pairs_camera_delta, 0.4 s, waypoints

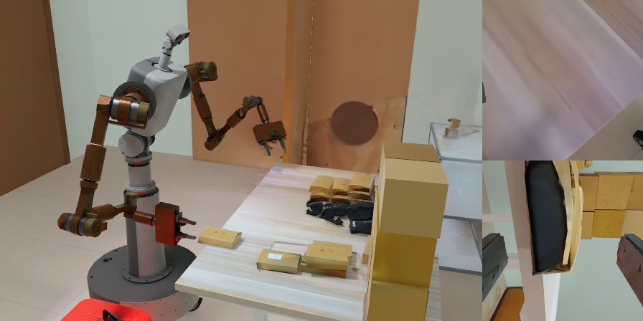R -184 265 1798, 93 18 -33, 5 -93 -36, 52. L 178 -44 2365, 32 92 -22, -86 18 -48, 84. Base. Camera 892, 0 -94 -34

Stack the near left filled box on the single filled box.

R: position x=+15 y=+3 z=+1 grip=+1 | L: position x=+0 y=+0 z=-1 rotation rx=+0.1 ry=-0.2 rz=+0.1
